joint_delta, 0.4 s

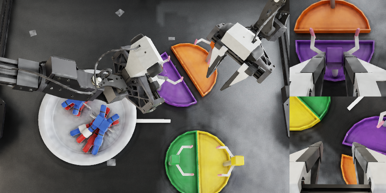R joints -41 -9 43 -133 -63 71, 71 -167 144, -47 46 -75, 72 70 -3, 37. L joints 3 15 25 76 20 -93, 96 -41 117, 36 -66 -66, -88 -48 0, 20. Camera -160 2 802, 28 0 -96, 0 -100 0

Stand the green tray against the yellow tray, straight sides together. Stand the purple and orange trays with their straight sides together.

R502502500501501498501 L506493496500504507480
